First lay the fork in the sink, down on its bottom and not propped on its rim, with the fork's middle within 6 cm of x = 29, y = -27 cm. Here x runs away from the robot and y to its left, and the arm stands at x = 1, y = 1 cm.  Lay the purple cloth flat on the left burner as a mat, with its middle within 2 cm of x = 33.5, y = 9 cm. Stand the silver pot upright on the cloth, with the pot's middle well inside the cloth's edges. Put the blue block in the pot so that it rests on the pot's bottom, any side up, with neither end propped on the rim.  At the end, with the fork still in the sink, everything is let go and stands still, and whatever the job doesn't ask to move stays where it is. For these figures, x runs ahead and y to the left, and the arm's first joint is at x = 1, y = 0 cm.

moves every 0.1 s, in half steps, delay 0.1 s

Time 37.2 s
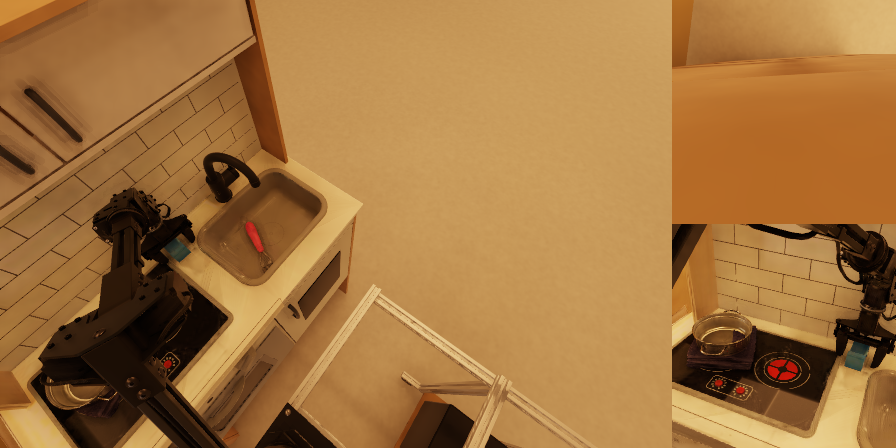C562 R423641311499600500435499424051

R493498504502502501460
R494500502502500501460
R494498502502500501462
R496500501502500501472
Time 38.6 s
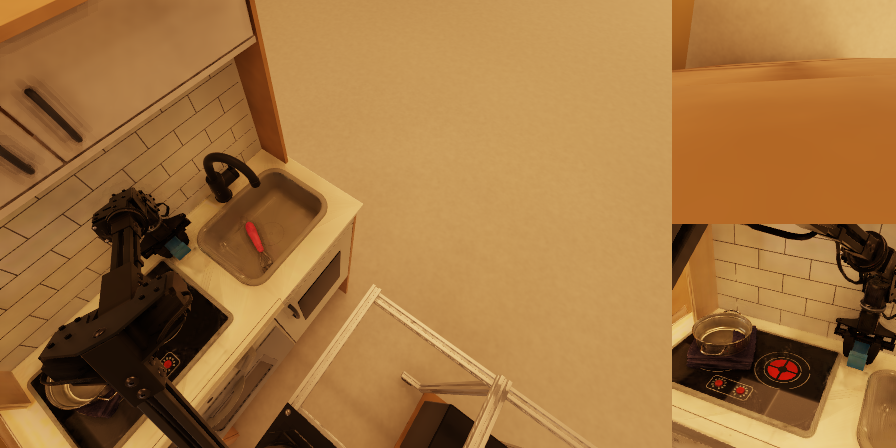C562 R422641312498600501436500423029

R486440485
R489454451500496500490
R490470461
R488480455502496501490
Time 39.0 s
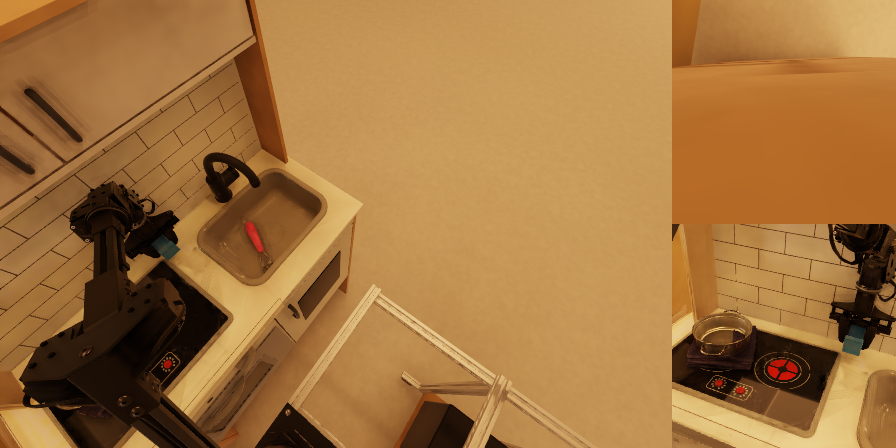C562 R419633308499600500438500422029

R492484438500496500490
R495486456
R484484455502496501490
R483488444502496501490
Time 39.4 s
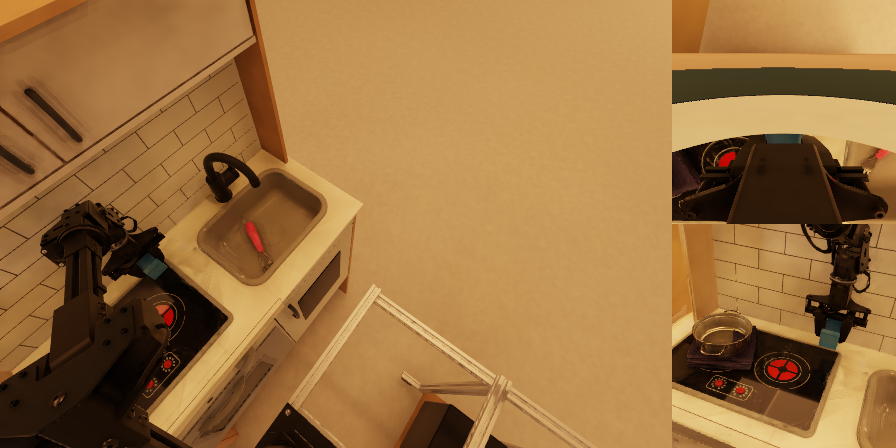C562 R418631298500600499440499420029

R481484435501494502490
R475484430501492502490
R476484432501494502490
R478486431500494500490
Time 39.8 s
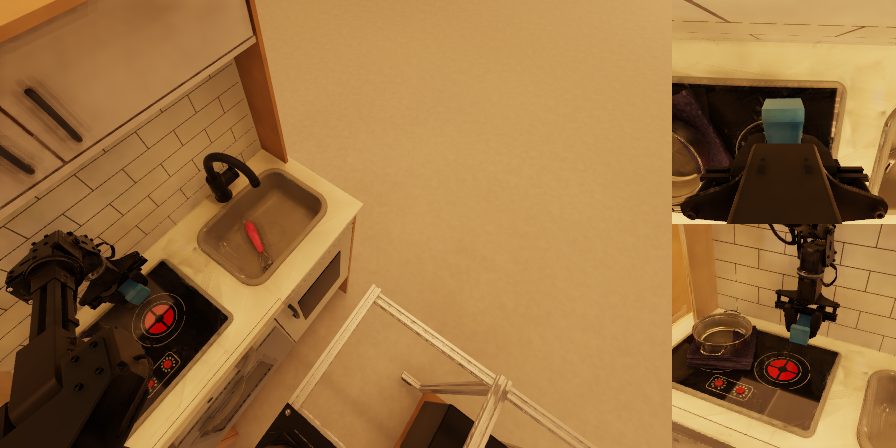C562 R414630286500600499443499418029

R478484431501494502490
R478486431501492502490
R478486431501492502490
R477486429501494502490
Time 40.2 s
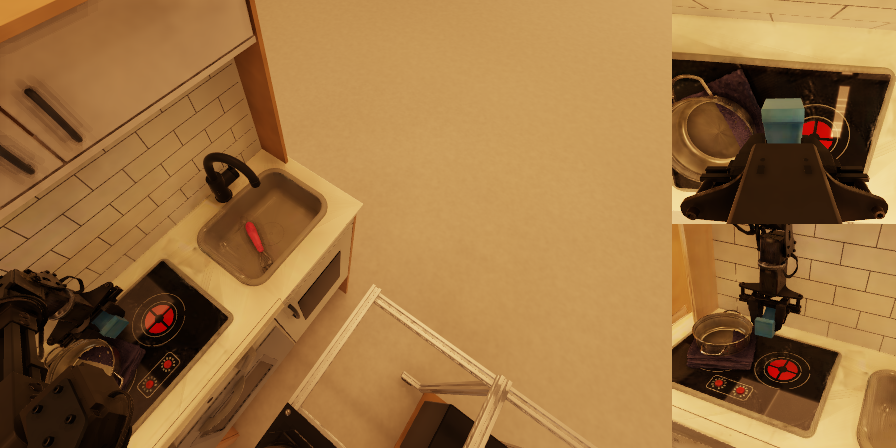C562 R410627272500600499446499416029

R483490428501494502490
R491494426501492502490
R496496453501494502490
R498514468
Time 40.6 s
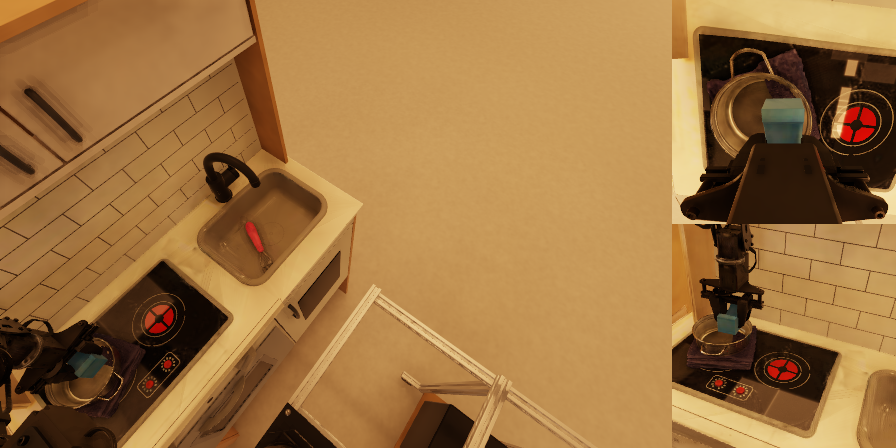C562 R407626259500600499450499413029

R499530473
R502530475
R496526486
R495524497
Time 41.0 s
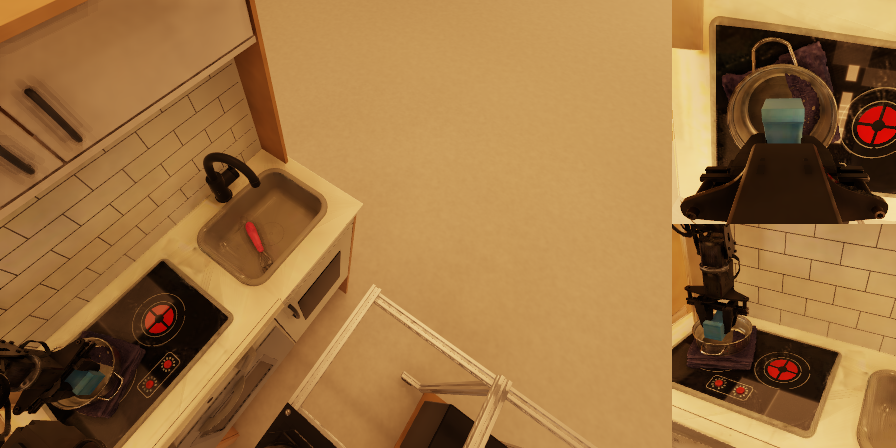C562 R406629255497600501451499413029

R496524501
R498522501
R496518501
R496516501
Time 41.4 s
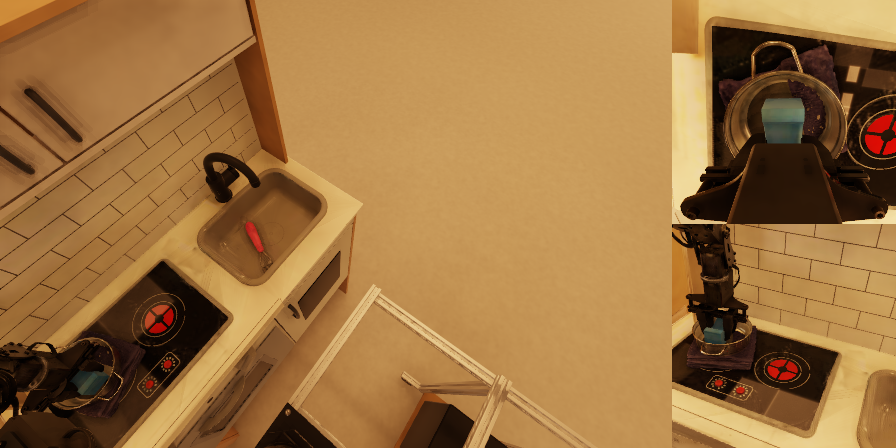C562 R406634255498600501451499413029

R496516501
R494514502
R498510501
R498504501
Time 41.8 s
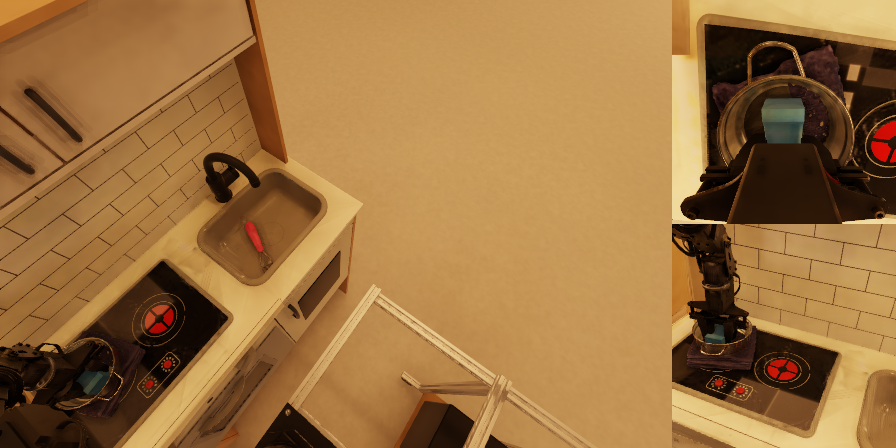C562 R405637255498600500451499413029

hold
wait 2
R498500501500500500514
R498500501500500500512
R498500501500500500509
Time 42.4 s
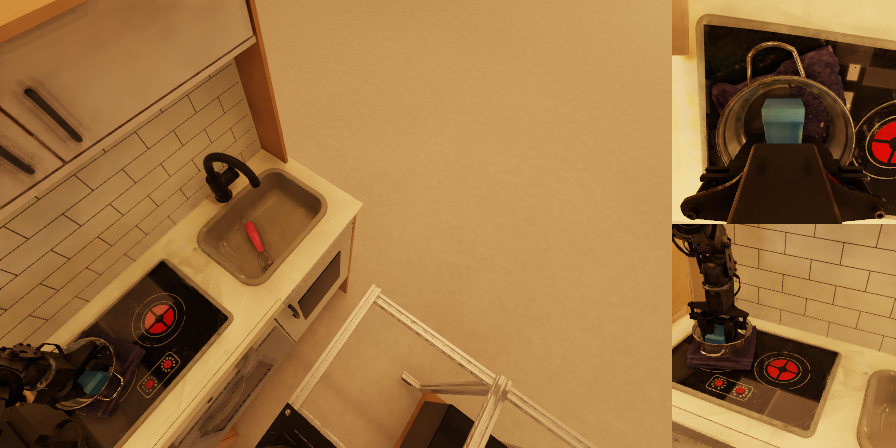C562 R405637255499600500450499413034

hold
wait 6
R493476504
R487454505
R499440502
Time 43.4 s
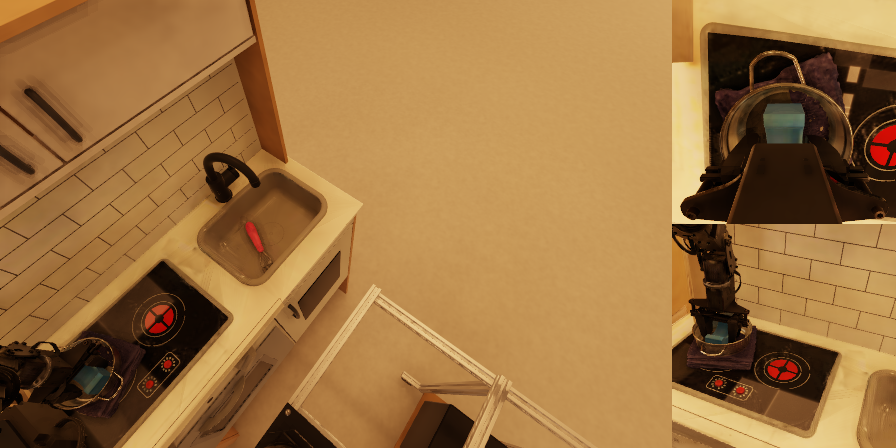C562 R404635255498600500451499413039

R517440495
R529444492501500502508
R537450492500500500508
R548458494499500498513
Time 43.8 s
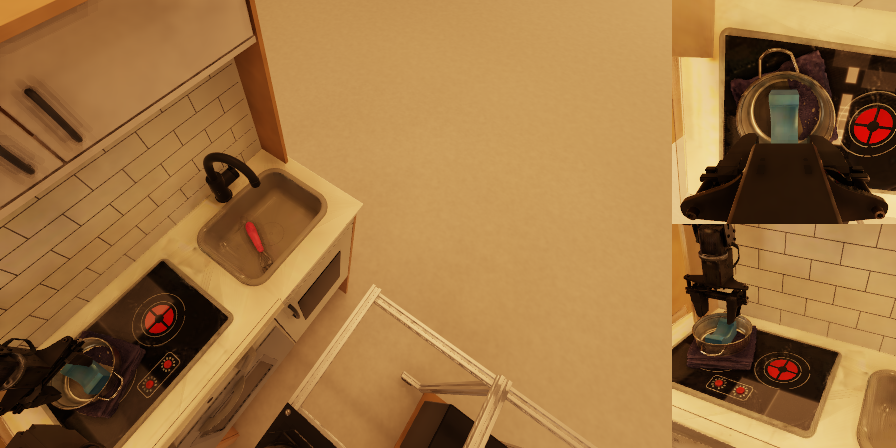C562 R406624254497600501450499413045

R550460493500500500509
R534476497499500498505
R515492500
R509502502
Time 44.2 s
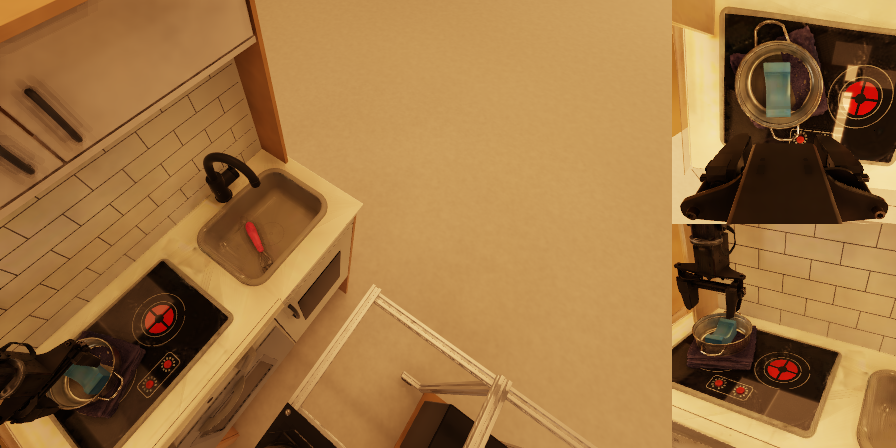C562 R412618253496600501450499413055

R509502502
R507500502
R509502502
R506502500
hold
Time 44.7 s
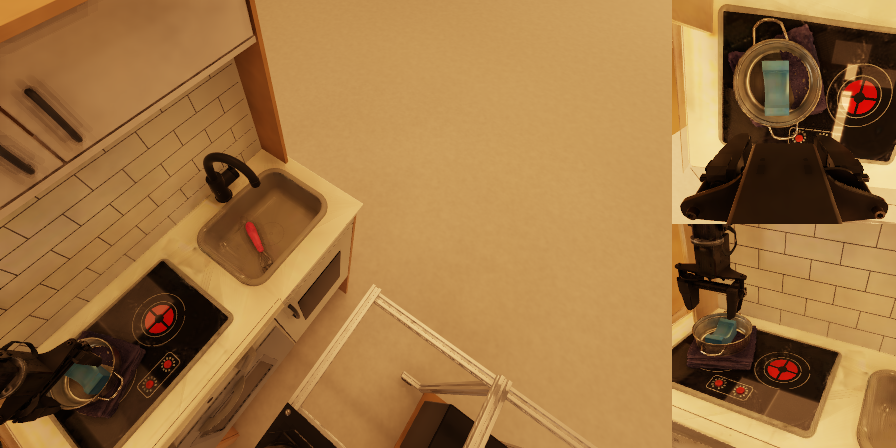C562 R413618253497600501450499413055

hold
hold
hold
hold
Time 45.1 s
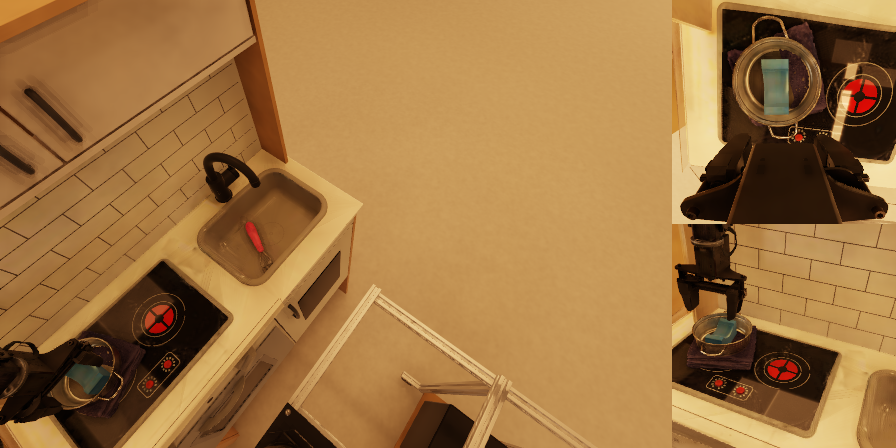C562 R413618253498600501450499413055

hold
hold
hold
hold
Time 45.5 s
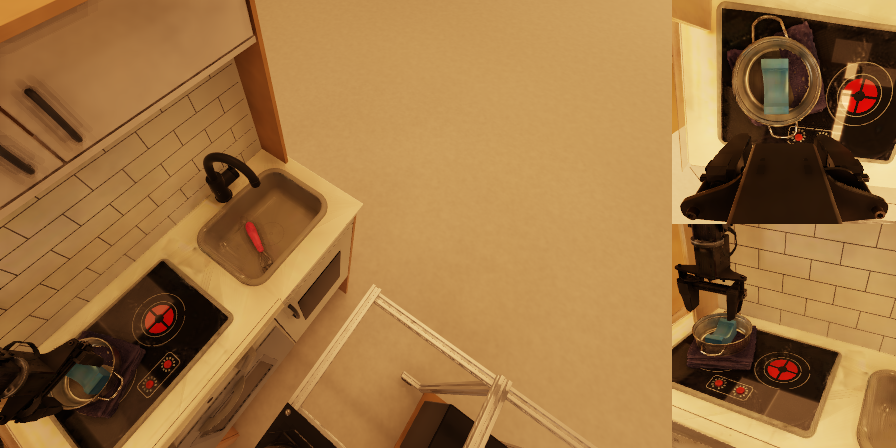C562 R413618253498600501450499413055

hold
hold
hold
hold
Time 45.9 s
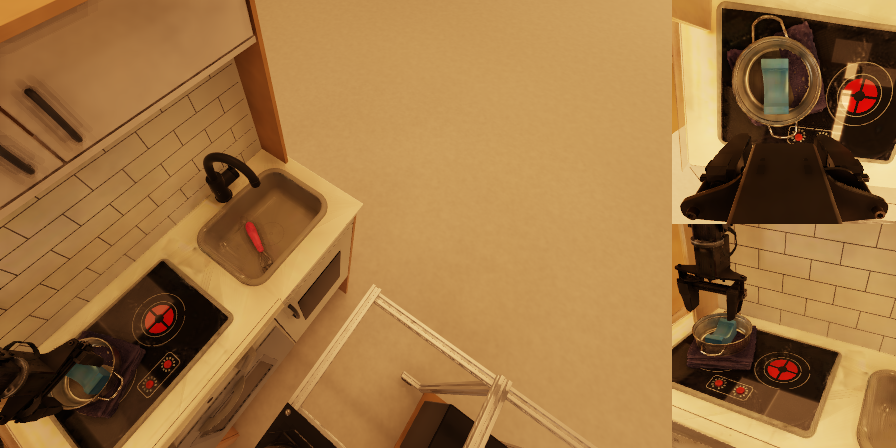C562 R413618253498600501450499413055

done
